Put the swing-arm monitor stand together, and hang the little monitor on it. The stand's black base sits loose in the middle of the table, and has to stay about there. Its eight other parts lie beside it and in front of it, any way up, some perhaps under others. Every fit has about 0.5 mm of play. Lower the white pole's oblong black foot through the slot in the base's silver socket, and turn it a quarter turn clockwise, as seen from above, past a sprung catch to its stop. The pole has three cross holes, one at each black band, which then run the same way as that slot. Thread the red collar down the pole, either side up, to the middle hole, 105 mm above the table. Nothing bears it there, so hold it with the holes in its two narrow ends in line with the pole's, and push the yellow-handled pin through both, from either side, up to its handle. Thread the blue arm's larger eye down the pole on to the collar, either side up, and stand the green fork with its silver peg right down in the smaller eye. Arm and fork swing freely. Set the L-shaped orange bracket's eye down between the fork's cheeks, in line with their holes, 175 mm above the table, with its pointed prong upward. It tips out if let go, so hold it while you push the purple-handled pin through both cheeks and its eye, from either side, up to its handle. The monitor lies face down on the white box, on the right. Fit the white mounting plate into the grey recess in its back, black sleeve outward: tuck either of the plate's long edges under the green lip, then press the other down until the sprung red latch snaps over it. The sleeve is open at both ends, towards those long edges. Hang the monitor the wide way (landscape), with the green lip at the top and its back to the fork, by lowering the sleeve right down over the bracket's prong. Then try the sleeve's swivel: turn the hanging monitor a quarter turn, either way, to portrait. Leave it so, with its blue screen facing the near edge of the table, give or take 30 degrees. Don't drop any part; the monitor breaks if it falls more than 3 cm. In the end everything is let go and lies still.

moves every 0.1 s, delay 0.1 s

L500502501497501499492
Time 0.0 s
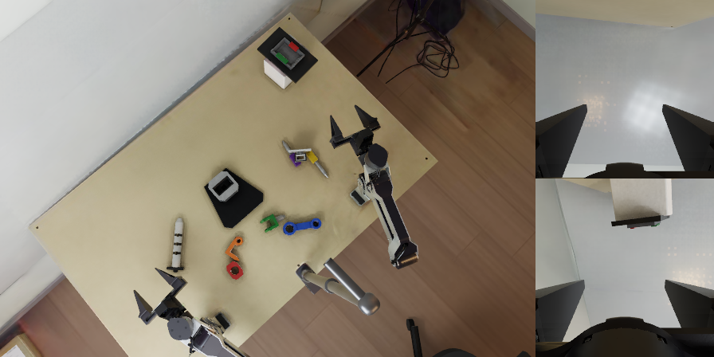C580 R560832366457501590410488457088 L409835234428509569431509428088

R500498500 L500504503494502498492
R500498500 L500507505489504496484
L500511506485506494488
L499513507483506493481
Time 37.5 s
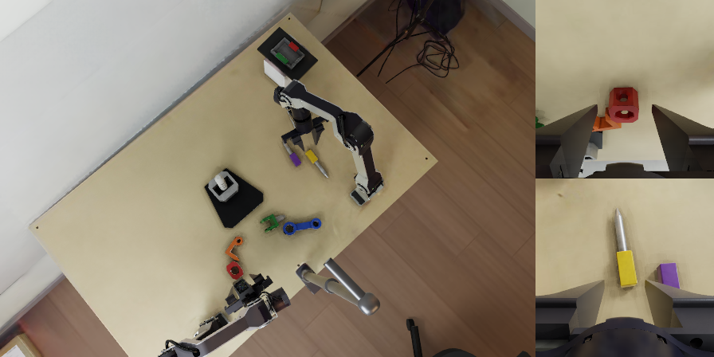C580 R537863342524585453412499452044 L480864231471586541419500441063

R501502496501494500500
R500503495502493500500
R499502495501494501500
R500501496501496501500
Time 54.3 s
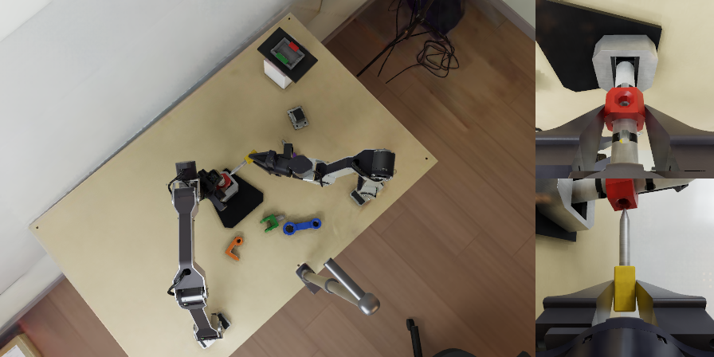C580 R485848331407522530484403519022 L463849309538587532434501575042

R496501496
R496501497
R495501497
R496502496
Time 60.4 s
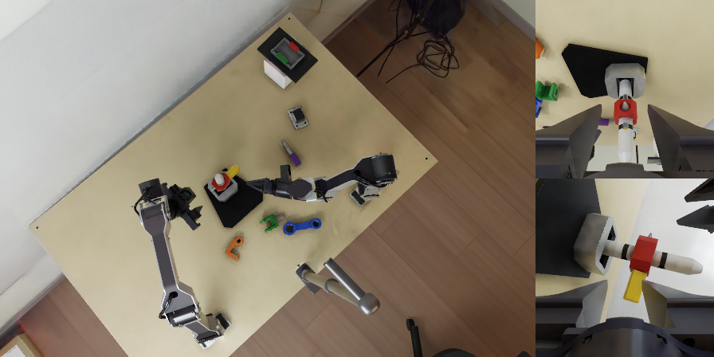C580 R485850309405524519473404487037 L444837293537587532435500576054

R518503487514489495500 L475488476
R520504485515487495500 L476489478
R521504486514487495500 L480490482
R521503486514488495500 L487493488
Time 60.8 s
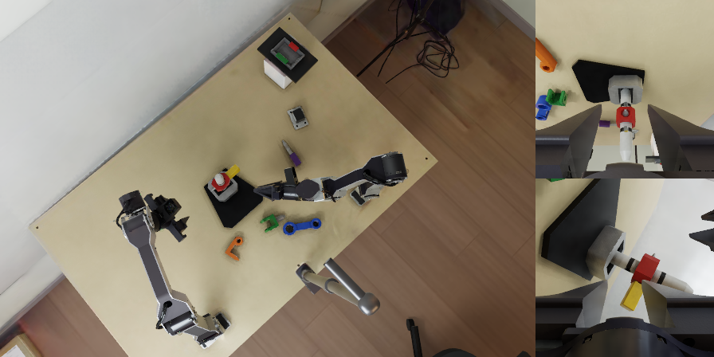C580 R490851305404527510471410468037 L436834285537587532434500575054

R521503486515488495500 L489494491
R520502485515488495500 L495495496
R520503486515488495500 L497496499
R520502486514487495500 L499497500
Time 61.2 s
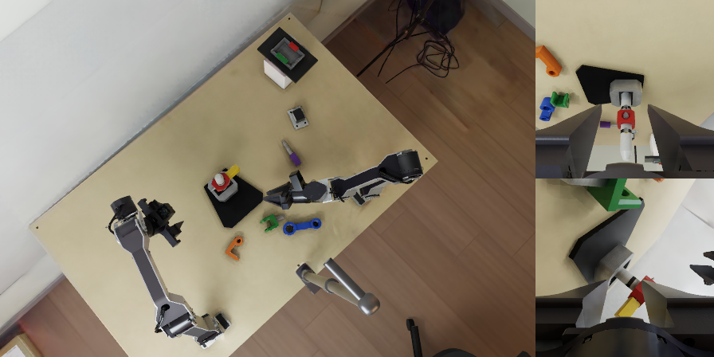C580 R499854299406535500472424442037 L432832281537587532434501575054

R521502486514487495500 L500498500
R520501486514488496500
R520501485514488496500
R520502486515488495500
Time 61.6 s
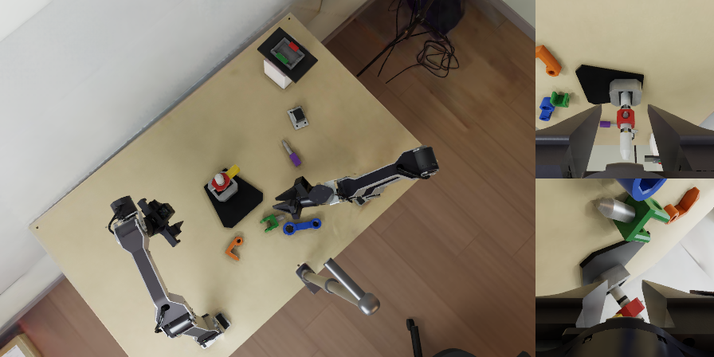C580 R506856294410543492477438425037 L432832282537587532434500575054

R520502487515488496500
R519501487515488496500
R518501486514488496500
R518501486514487496500
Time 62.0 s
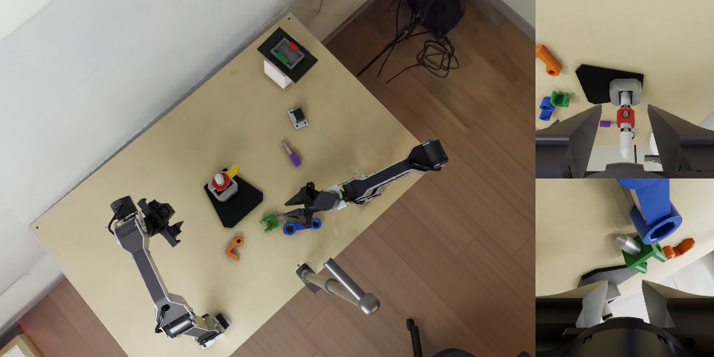C580 R515860288417554487488460409037 L432832282537587533434500575054

R518500486515487496500
R518501487515488496500
R516500488513489496500
R511499492509493497500
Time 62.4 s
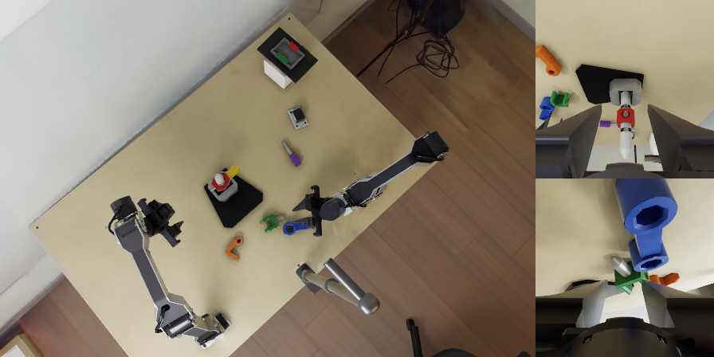C580 R522861284423562485501478402037 L432832281537587533434500575054

R509499493507494498500
R508500494507494499500
R508501494507494498500
R506500496505496499500
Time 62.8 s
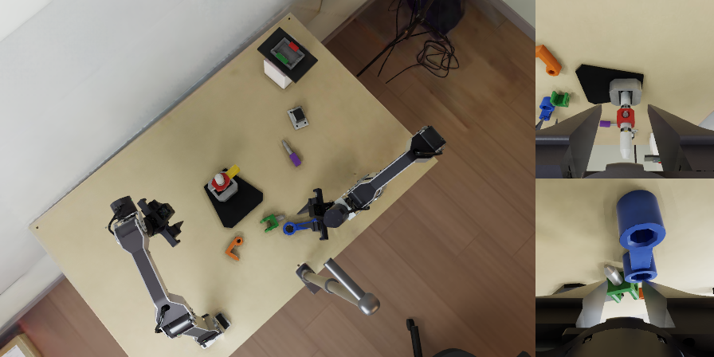C580 R526862281427567485510489401037 L432832281537587533434500575054

R505499497505496499500
R506501497505496498500
R505500496505496499500
R505501497505497499500
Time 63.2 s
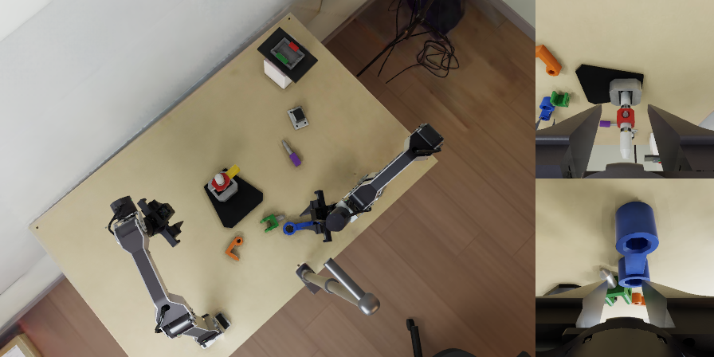C580 R528863279429569486516495401037 L432832281537587533434500575054

R504501497505497499500
R503501499503498499500
R501500500
hold
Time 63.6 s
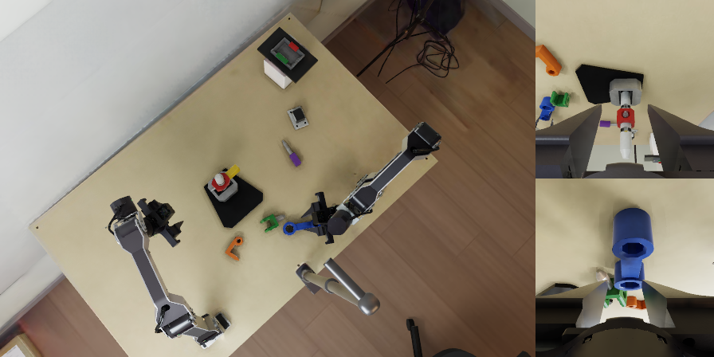C580 R530863278430571486519499402037 L432832281537587533434500575054

hold
hold
R502507498
R504513496500501500500
R505515496
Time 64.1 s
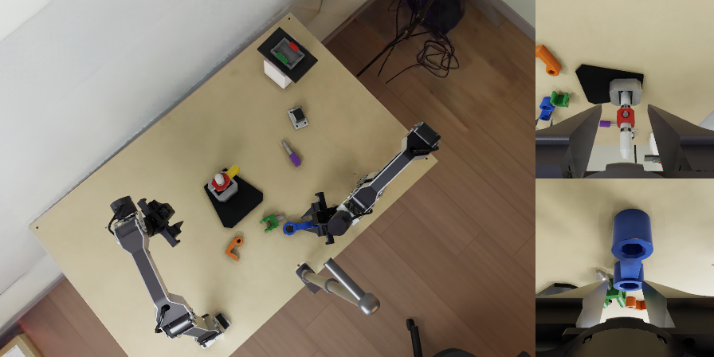C580 R530864278430570486519500402037 L432832281537587533434500575054

R501515499
R496511499
R496510500
R497510501
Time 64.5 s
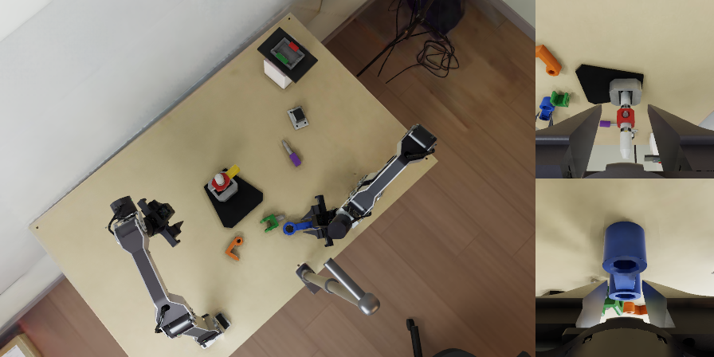C580 R529867276430570487518500402037 L432832281537587533434500575054

R497509501
R496509501
R497507500
R499507501
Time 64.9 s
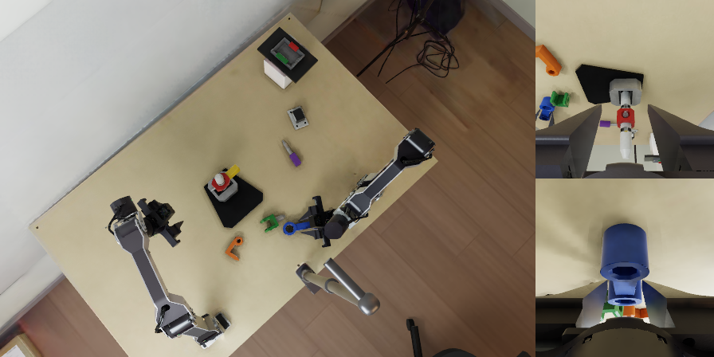C580 R528869276430570487518500402037 L432832281537587533434500575054

R499506501
R499504501501500500469
R500503501501500500469
R501502500500500500482
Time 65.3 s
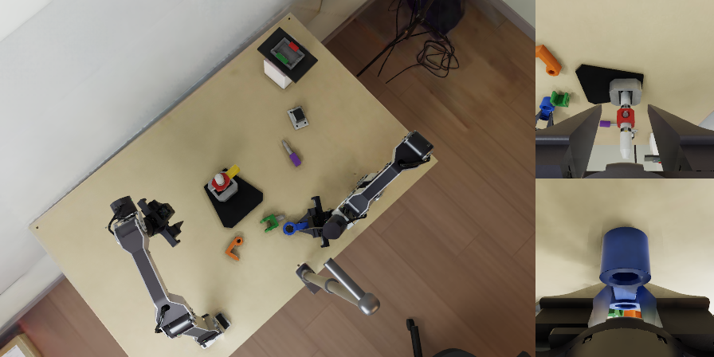C580 R527871276430570487518500402024 L432832281537587533434500575054

R501502501500501500486
R501502501500500500486
R501502501500500499486
R501502501
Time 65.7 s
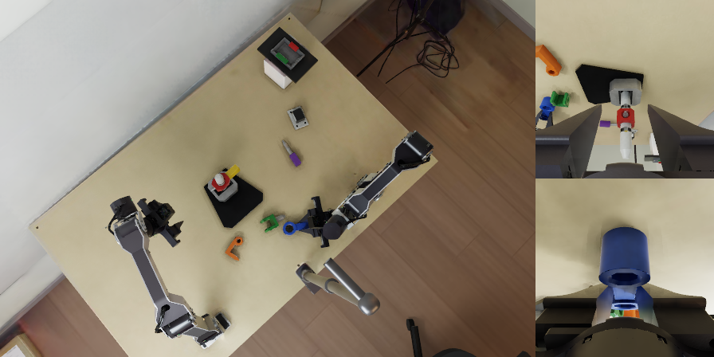C580 R527871276430570487518500402022 L432832281537587533434500575054

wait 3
R501493501
R500484500
R500470503500502501490
R497458504499504503490
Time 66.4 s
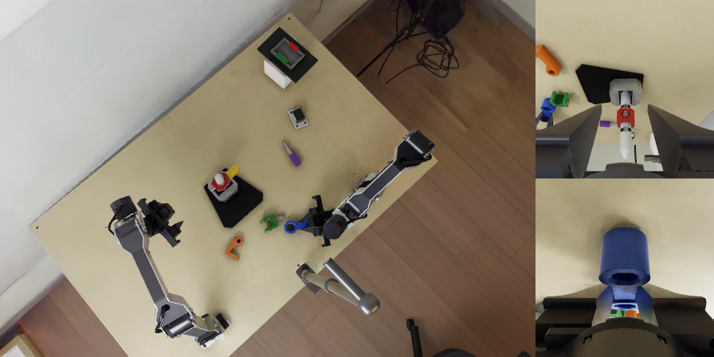C580 R529870278433573490518503402022 L432832281537587533434500575054

R495445508497508504490
R496439512496511504490
R497434517496513505490
R498433519497514505490
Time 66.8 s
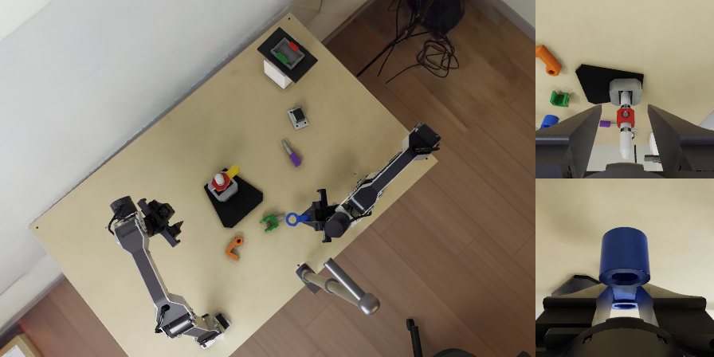C580 R529854283433574498507504400022 L432832281537587533434500575054

R498432521497514505490
R499433521497513504490
R494435522497515504490
R488437523498517504490
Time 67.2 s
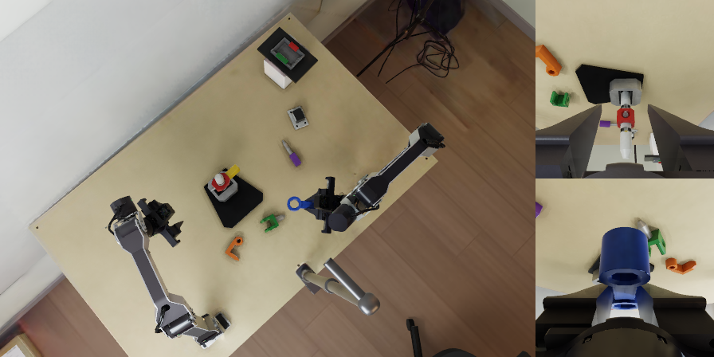C580 R529832291432573510488502401022 L432832281537587533434500575054

R476456517499515503490
R467473511500512502490
R463484508500510501490
R475489503500506501490
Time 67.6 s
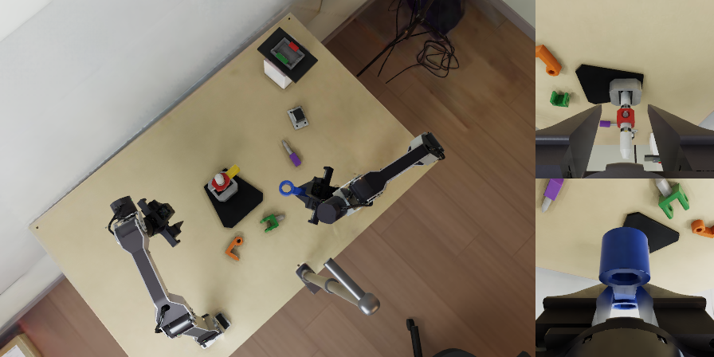C580 R521818298434571523469502405022 L432832281537587533434500575054

R474492502500505501490
R468494504500506501490
R460494505499508502490
R472496502500505501490
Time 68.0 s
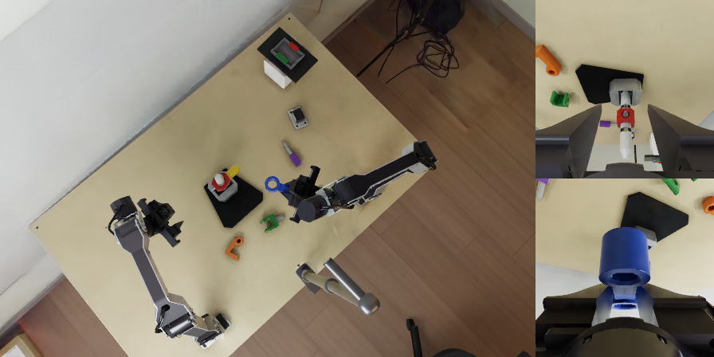C580 R510816300436571529461502408022 L432832281537587533434500575054

R472497502500505501490
R467496504500506501490
R459495505499508502490
R472497502500505501490
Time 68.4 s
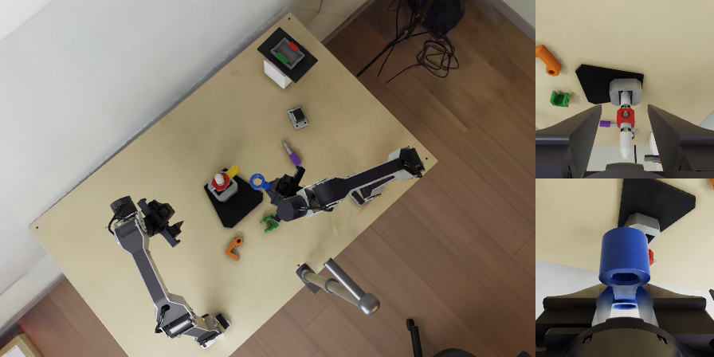C580 R499816301439572533454502411022 L432832281537587533434500575054

R471497502500505501490
R467496504500507502490
R460496507500509502490
R473498504500505501490
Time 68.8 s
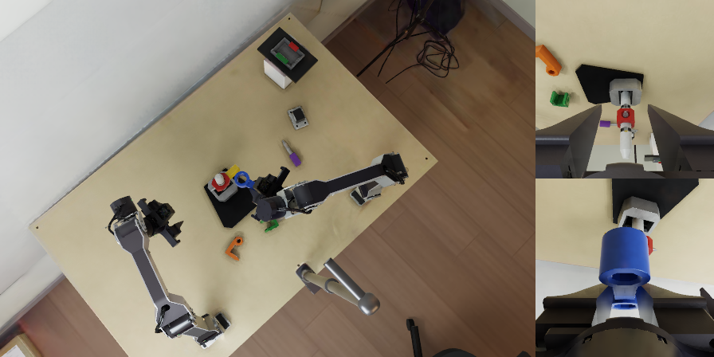C580 R487816302441572538447501415022 L432832281537587533434500575054

R475498503500505501490
R475496503500505502490
R474495504501506502490
R480497504501505501490
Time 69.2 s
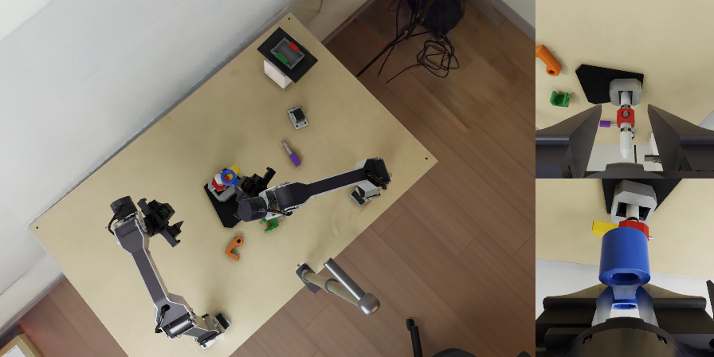C580 R477817303444571541442501419022 L432832281537587533434500575054

R484498503500503501490
R487499503500503501490
R489498502500503502490
R490497501
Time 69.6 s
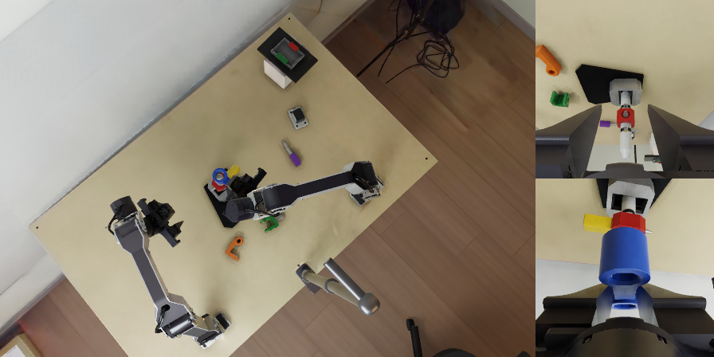C580 R472818304446572544438501421022 L432832281537587533434500575054

R493496502
R496498502
R498499502
R499500501
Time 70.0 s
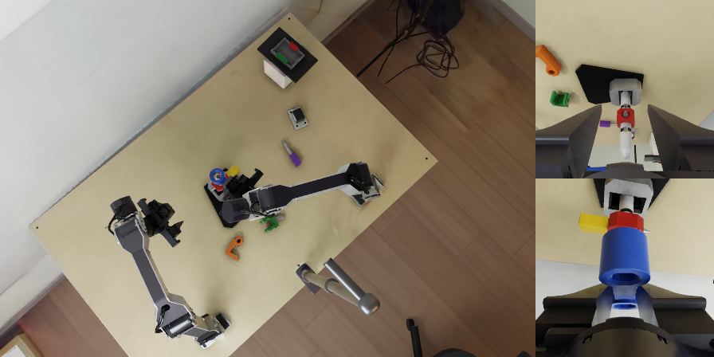C580 R470820304447572544438502422022 L432832281537587533434500575054

R500499502
R500496501
R499492501
R499491501
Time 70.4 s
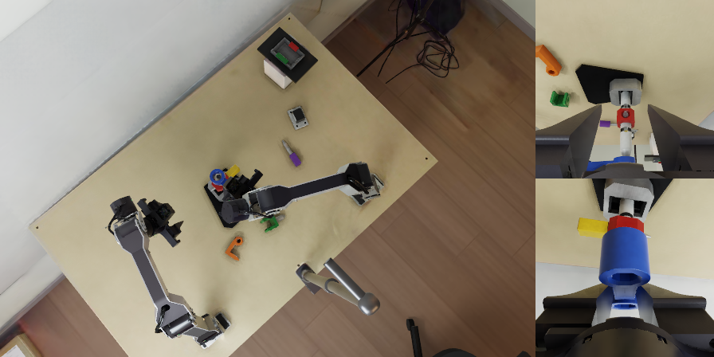C580 R470822304447572544438502422022 L432832281537587533434500575054

R500492501
R500492501
R500493501
R500495501
R500497500
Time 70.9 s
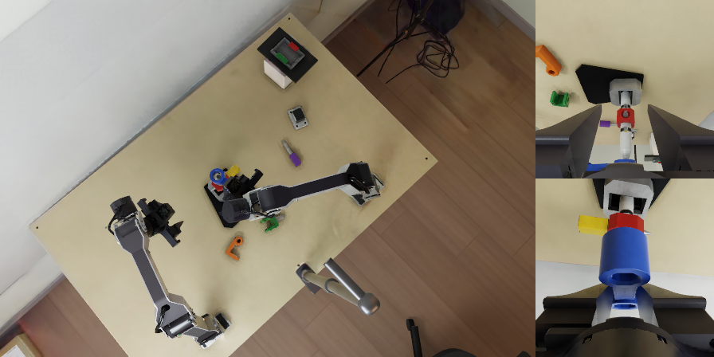C580 R470821305446571545437501422022 L432832281537587533434500575054

hold
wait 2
R498502500500501500490
R497505501
R497507501
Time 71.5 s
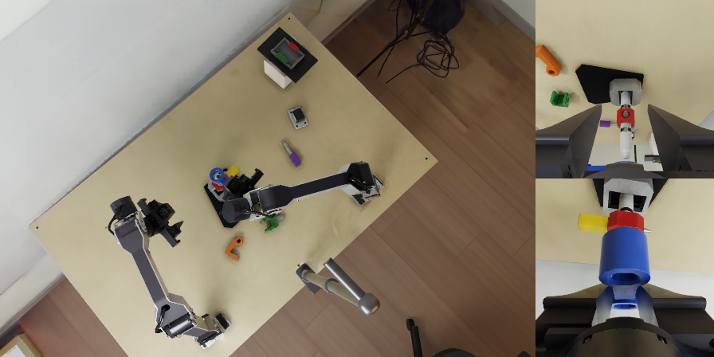C580 R470820305445571545437501422022 L432832281537587533434500575054

R498510501
R500512501
R500512500
R500511500
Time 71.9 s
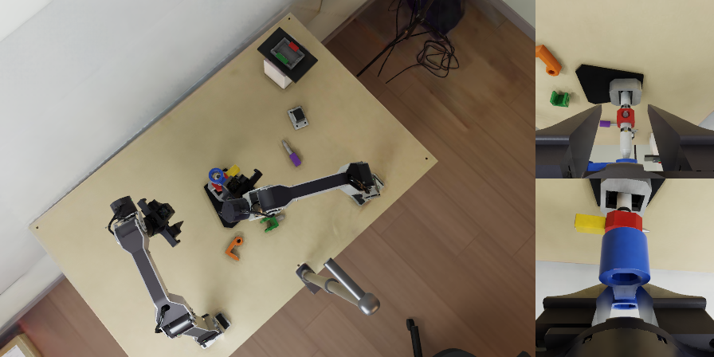C580 R469822305445570545437500423022 L432832281537587533434500575054

R500511500
R501512500
R500511501
R499510503
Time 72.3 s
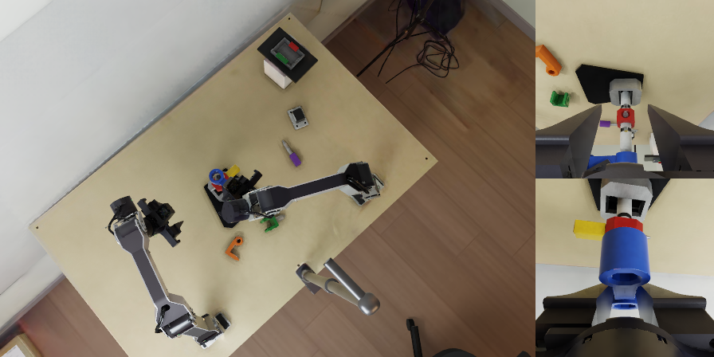C580 R469825305445571545437500423022 L432832281537587533434500575054

R499507503
R500508500
R500509497
R500509497
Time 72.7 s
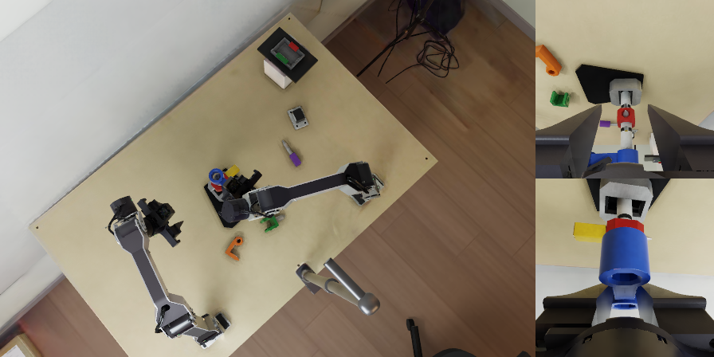C580 R468826305445570545436500423022 L432832281537587533434500575054

R502511498
R503512498
R503512498
R503512500
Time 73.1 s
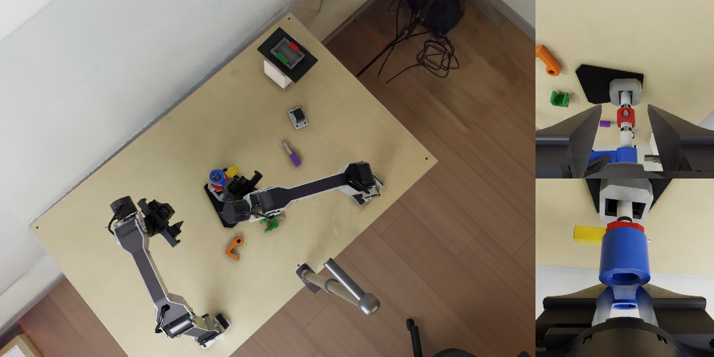C580 R469827305444570546436500423022 L432832281537587533434500575054

R503514502
R503514502499500497490
R501515502500500496490
R498511502
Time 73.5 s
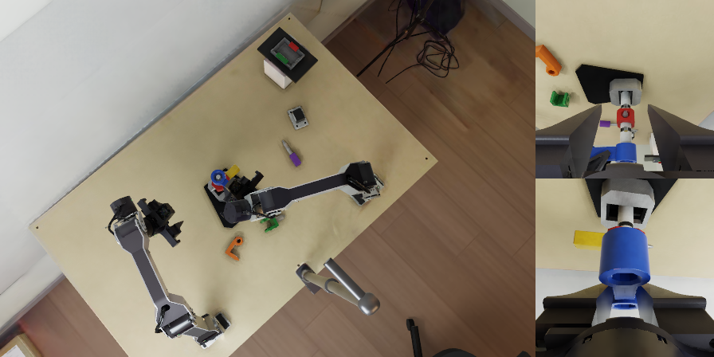C580 R469829305445570545436500423022 L432832281537587533434500575054

R498510501
R498510500
R497512499
R497511499
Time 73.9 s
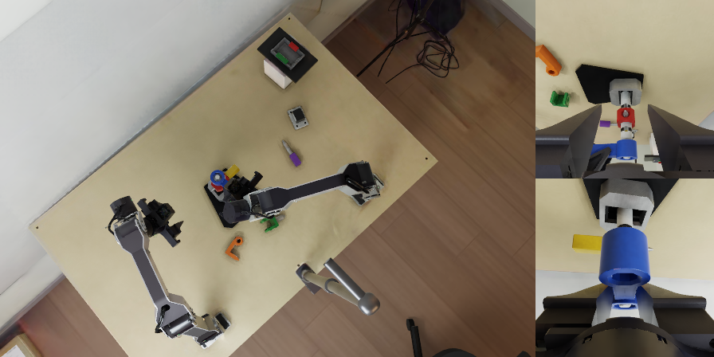C580 R469831305445570545436500423022 L432832281537587533434500575054

R499512498
R500512497
R501510497
R502510500
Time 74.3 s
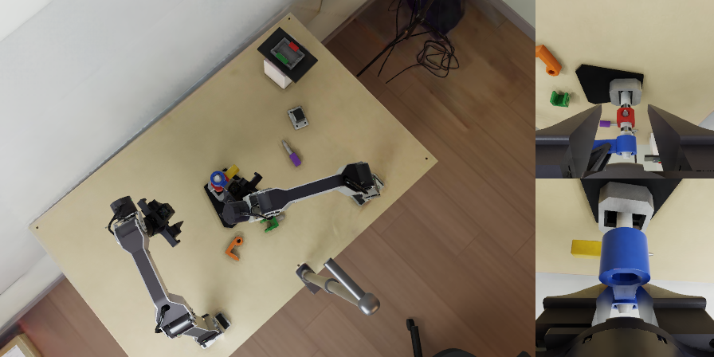C580 R469833305446571545436500423022 L432832281537587533434500575054

R503510501
R503509501
R501508502
R499507502
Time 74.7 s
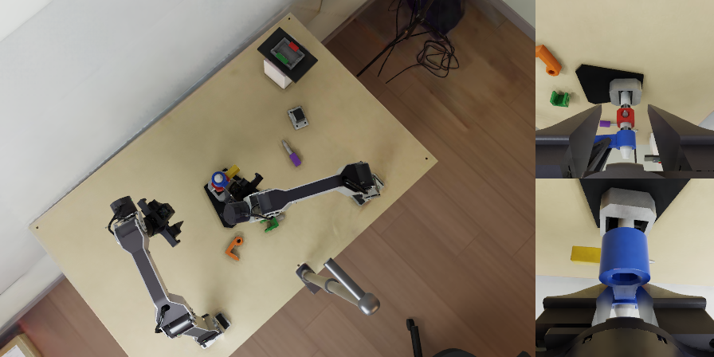C580 R469835305446571545436500423022 L432832281537587533434500575054

R500507503
R499508501
R497509501
R497509501
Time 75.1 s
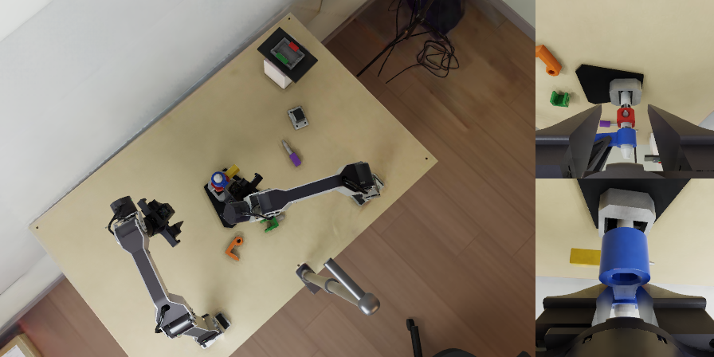C580 R469836305445571545436500423022 L432832281537587533434500575054

R498511499
R499512497
R499511497
R501511499
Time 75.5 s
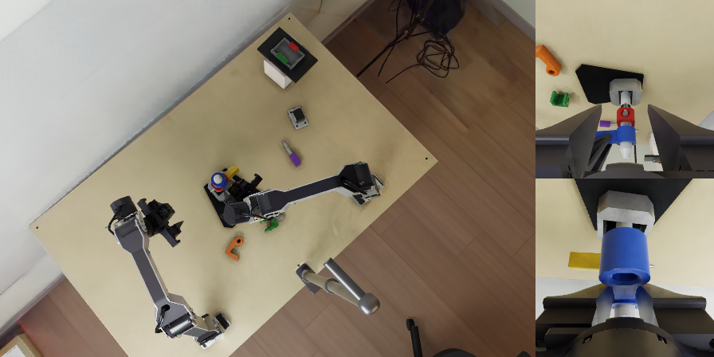C580 R469838305445571545436500423022 L432832281537587533434500575054

R503511500
R503510500
R502508502
R501506503
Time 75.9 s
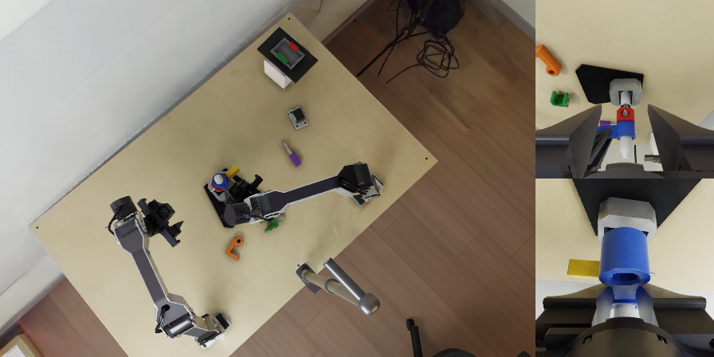C580 R469841305446571545436501423022 L432832281537587533434500575054

R500508503
R498509502
R498508502
R498508502
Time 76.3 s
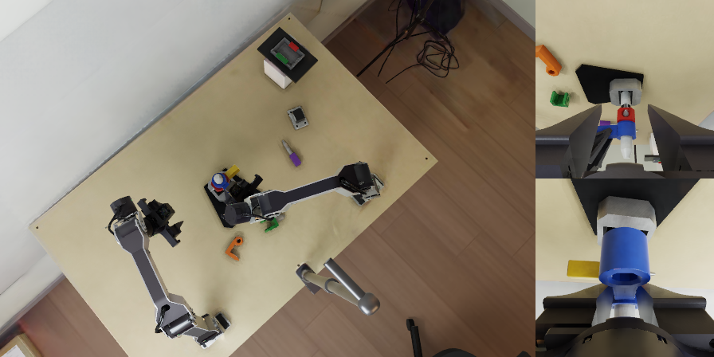C580 R469841305445570545436500423022 L432832281537587533434500575054

R499508502
R499509503
R499509503
R499509502
R499508503
R499508502
R499504501500500499514
R500499500500500500509
R500501500500500499507
R501502499
